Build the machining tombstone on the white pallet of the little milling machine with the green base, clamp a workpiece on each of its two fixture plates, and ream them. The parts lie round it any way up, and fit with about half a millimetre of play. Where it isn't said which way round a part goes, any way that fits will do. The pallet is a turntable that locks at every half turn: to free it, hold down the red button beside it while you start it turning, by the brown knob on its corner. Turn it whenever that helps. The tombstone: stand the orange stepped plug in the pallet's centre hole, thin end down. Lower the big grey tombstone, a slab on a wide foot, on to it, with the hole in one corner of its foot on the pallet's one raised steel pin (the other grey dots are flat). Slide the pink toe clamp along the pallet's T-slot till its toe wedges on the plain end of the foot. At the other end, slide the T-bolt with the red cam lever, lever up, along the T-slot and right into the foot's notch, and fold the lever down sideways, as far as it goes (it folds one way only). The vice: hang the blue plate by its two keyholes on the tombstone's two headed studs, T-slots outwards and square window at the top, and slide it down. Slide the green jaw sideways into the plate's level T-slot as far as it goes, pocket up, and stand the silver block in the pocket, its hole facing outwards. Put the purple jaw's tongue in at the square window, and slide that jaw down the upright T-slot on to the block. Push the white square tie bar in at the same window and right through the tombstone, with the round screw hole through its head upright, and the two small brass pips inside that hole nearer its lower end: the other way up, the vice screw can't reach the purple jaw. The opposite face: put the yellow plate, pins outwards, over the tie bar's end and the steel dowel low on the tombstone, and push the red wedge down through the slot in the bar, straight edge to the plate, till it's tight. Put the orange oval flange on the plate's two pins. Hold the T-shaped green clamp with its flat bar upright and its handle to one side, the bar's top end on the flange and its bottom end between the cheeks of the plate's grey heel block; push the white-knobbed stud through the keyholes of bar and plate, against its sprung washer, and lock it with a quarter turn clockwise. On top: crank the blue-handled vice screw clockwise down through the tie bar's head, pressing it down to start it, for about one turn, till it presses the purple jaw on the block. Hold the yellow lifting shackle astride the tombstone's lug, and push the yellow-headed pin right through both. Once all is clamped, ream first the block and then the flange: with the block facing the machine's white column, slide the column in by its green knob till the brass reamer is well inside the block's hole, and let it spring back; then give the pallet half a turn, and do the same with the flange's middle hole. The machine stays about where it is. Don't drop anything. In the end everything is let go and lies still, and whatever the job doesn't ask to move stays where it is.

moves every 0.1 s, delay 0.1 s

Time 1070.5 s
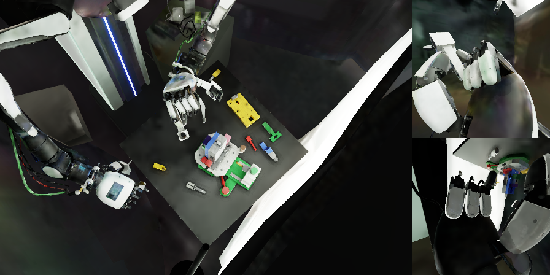C574 R446780297554559560425501567054 L482757331457541419492410458014

R521509528516512500495 L515520515509508484490
R524511533523516501500 L520523517510510479490
R523511533527515503500 L522523517512511475490
R522511531529513505500 L524523517513510472490
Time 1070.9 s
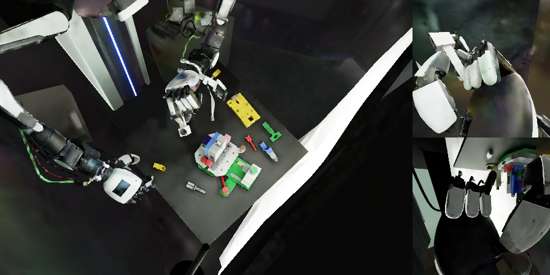C574 R452783305565546560439485578051 L484764337456558432467419452014

R521510528530509507500 L523520516512509471490
R521509528531506507500 L521519515511508471490
R520511524529501508500 L518518513509507470490
R521510525532499507500 L514517512507506469490
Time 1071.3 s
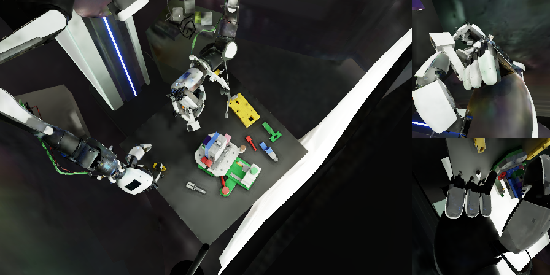C574 R459788315570529566453450572051 L490773343474582448432447449014

R527508530536497505500 L509516511503507469490
R529510532534493504500 L504514511501509470490
R531510537530490502500 L501513509499510471490
R533509542528489500500 L499512507496511471490
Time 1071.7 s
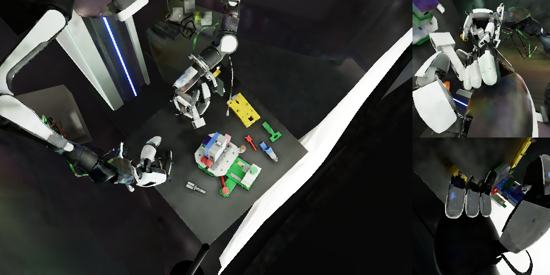C574 R467790324566502575454422542051 L493779347505588452411482458014

R529506540518492499500 L496511506494513473490
R524503535508495499500 L493511506494515475490
R512502522502497499500 L491512506493517476490
R504503516501497500500 L490511505492518477490
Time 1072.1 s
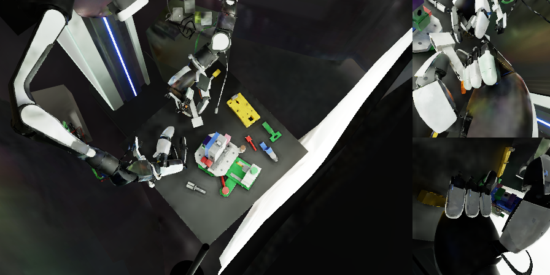C574 R477790334561485578450416523051 L492783350526576441404514476014

R500503510501497501500 L488510504492519480490
R498503505 L487509503492520481490
R498502505 L488509502494518485490
R498502505 L490509501494515487490
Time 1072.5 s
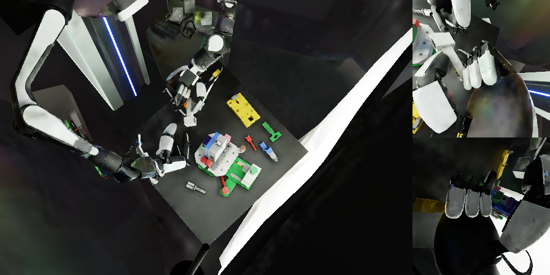C574 R478791336560485578450416522051 L487786351528560425408540498014

R498502505 L490510502496513490490
R498502504 L490511504498511492490
R498501504 L494508503499506496490
R498501503 L498504501
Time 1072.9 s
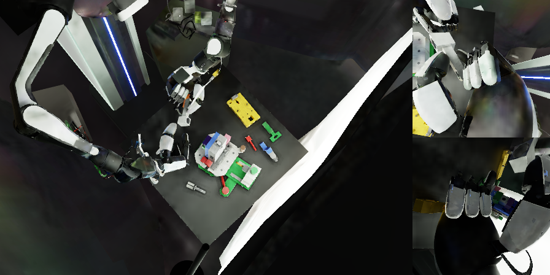C574 R479791336560485579450416522051 L484789352521552417415552511014

R498501503
R498501503
R499501502
R499501502
R499501502
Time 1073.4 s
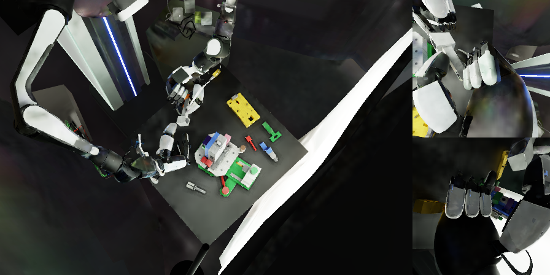C574 R478791337560485579450416522051 L483790352521552417416553512014

R499501501
R498501501
R498501500
R498501499
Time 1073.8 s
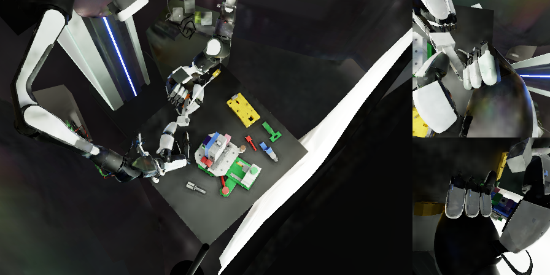C574 R478791338559484579450416521051 L483790352521552417416553512014

R499501498
R499501498
hold
R502500502500501500500
R505499504
R505498506
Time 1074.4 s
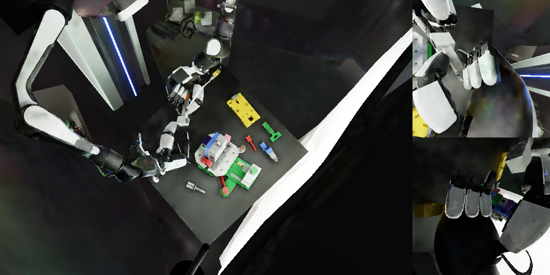C574 R479791338560484579450416521051 L483790352521552417416553512014

R504498506
R505497507501500499500
R507496508
R507496509501501499500
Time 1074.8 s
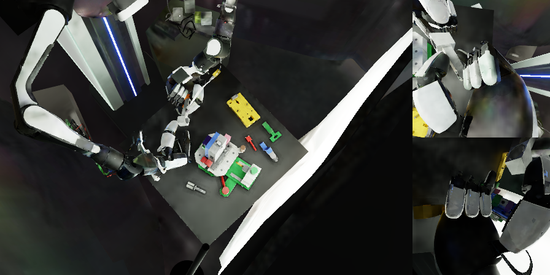C574 R480791339560485578451416522051 L483790352521552417416553512014

R508496509
R506496505501500498460
R505495501500500498460
R505495499500501498465
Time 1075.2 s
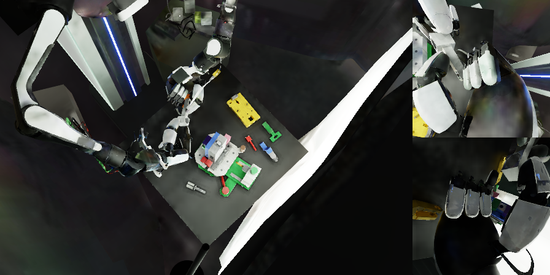C574 R480791343559484579451415520031 L484790353521552417416553512014

R505495497499502498482
R506495496499502498482
R506495496499502498482
R505496497
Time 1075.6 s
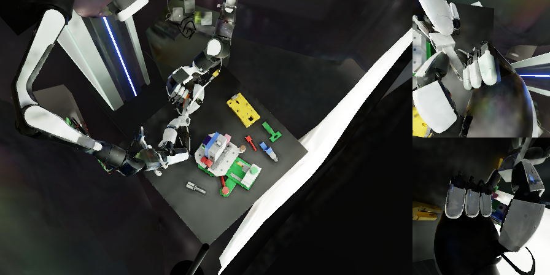C574 R480791343559484579451415520023 L484790353521552417416553512014

R504497497
R502498498
R502499499
hold
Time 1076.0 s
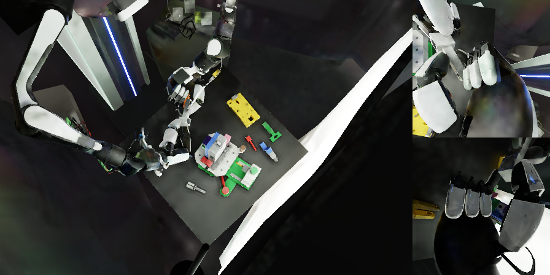C574 R481791343560484579451415521022 L484790352522552417416553511014

L499500500500501500521
L499500500500501500521
L499500501500500500515
R499499502 L501502501501499500510
R498499502 L502501501501500500507
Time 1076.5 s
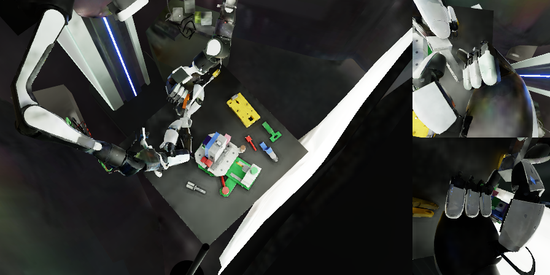C574 R482791342561485578450416522022 L483789352520551416416553512022

R499499501 L502501500500500500506
L502501500500499500505
hold
hold
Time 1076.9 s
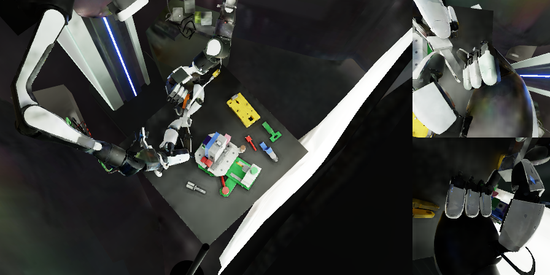C574 R481791342560485578451416522022 L483789352520551417416553512025

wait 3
L497494511
L495487521
L498480530503495504533
L504477533506489508533
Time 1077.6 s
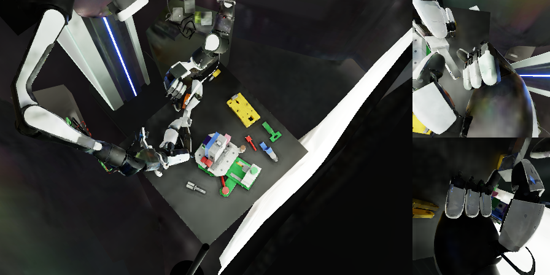C574 R481791342560485578450416521022 L482787357521552417415551511028

L512479527509483513525
L517482519510479516515
L521486513510478517510
L522487510509478517507
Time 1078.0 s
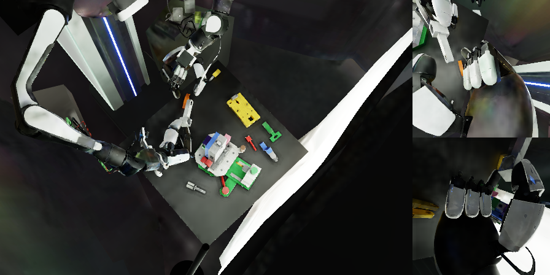C574 R481791342560484578450416521022 L487780367527570434405530493052

L521489509509478518506
L520490508509478519505
L521492507508478519500
L521492507508479519500
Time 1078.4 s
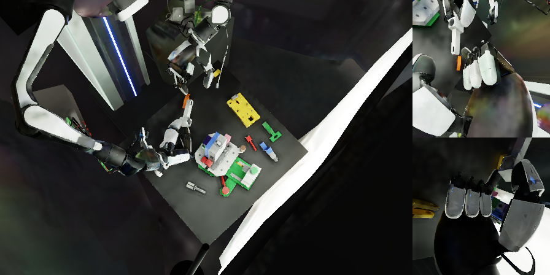C574 R481791342560484578450416521022 L493777369525584451405510470054

L521494507508479520500
L521493505507479520500
R499497500504503501490 L521494506507479520500
R499494500508506503490 L522494505506479520500
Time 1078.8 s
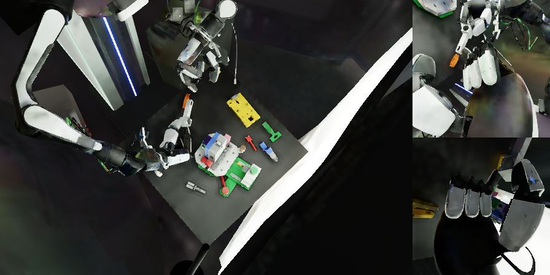C574 R481790342561484578451416521022 L500775372510594468418489444054

R498494500512509504490 L523496505506479521500
R495497500512510505490 L523497505506479521500
R495497501515511507490 L523497506506480521500
R495497501516512508490 L522497506506480521500
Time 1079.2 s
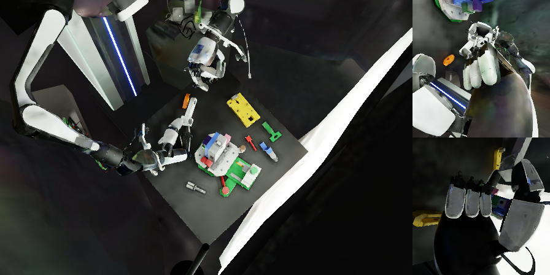C574 R482787342571475566457411513022 L507773374488597477443474422054

R495497501518513509490 L523498506505480521500
R494496502520514509490 L523499505505480522500
R493496502522515510490 L522500506505480523500
R493496502523515510490 L523500506505480522500
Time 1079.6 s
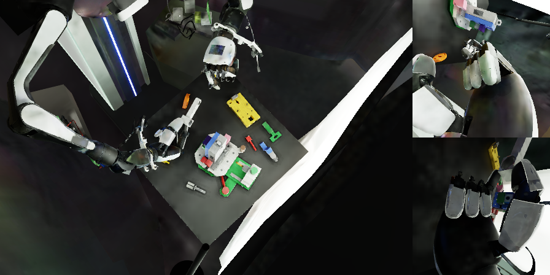C574 R482784342587469538469405492022 L515773376460589478481469407054

R492496503524515510490 L523501507505480522500
R493496503524515511490 L524501507504480521500
R493496504524514511490 L524502507504480521500
R493495504524514510490 L524502507504480522500
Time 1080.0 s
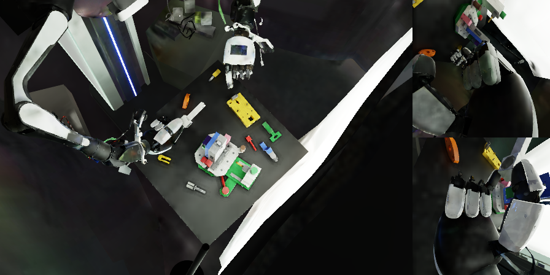C574 R481782343596472510477408468022 L522773378442576472512474404054

R493495504524514510490 L524503508504480522500
R492495505525514510490 L525503508504480521500
R493494505525513509490 L525504509504479521500
R493494505525513509490 L526504509503479521500
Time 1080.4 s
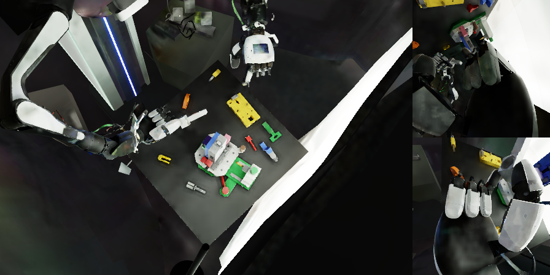C574 R479779343597489479478424439022 L532774381429554455548491413054

R494494504525513509490 L526505510503480519500
R494494505525513509490 L527505510503481516500
R494493505525514508490 L525504510503484511500
R494493504525514508490 L524503510503488507500
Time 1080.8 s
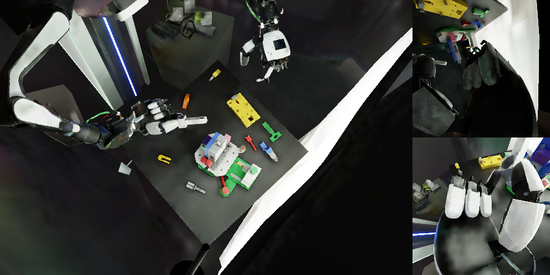C574 R478777344592508461473443422022 L541775384431541440568507427054

R495493504526513507490 L515501506501493503500
R496492504526513506490 L507500502
R498492503526513506490
R499492502526513505490
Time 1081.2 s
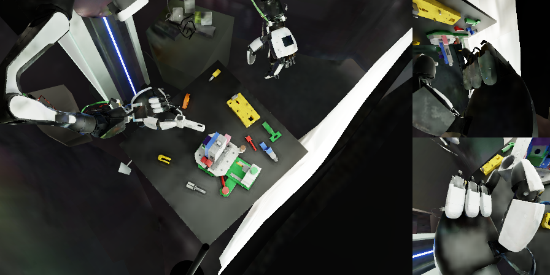C574 R477775344581534452460471413022 L546776386435540435574512433054

R504491499523512502490
R509490496521512500490
R516493491512507499490
R521496488505503498490
